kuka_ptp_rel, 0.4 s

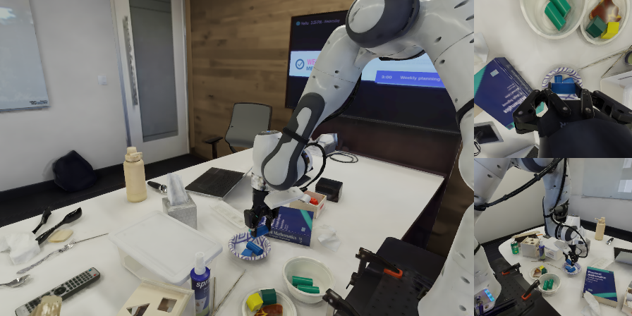R joints -23 40 11 -125 -23 162 18, 522 -70 109, -2 2 -100, 19 98 2, 60. Camera 80 551 645, 63 -70 -34, -73 -68 3

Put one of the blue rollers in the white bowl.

PTP_REL {A1 7.30, A2 -6.11, A3 -9.17, A4 -16.74, A5 8.81, A6 12.03, A7 18.15}
GRIP(20.2)
